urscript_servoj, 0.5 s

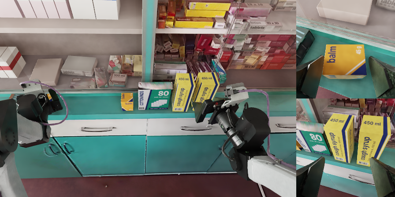R joints 2 78 25 50 -15 3, 394 -213 1075, 96 28 -5, 28 -96 -7, 83. L joints 17 125 52 59 -2 0, 508 427 935, 92 31 -23, 32 -95 0, 82. Camera -8 14 1591, 63 -4 -78, -2 -100 3
servoj([0.0367, 1.3528, 0.4363, 0.8675, -0.2541, 0.0559]) # right
rq_move(11) # right
servoj([0.2924, 2.1765, 0.9153, 1.0360, -0.0405, -0.0045]) # left
rq_move(15) # left

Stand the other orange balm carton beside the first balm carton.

servoj([0.0231, 1.1415, 0.6217, 0.0817, -0.6584, 0.0680]) # right
rq_move(10) # right
servoj([0.2970, 2.1950, 0.9205, 1.0144, -0.0360, -0.0023]) # left
rq_move(55) # left
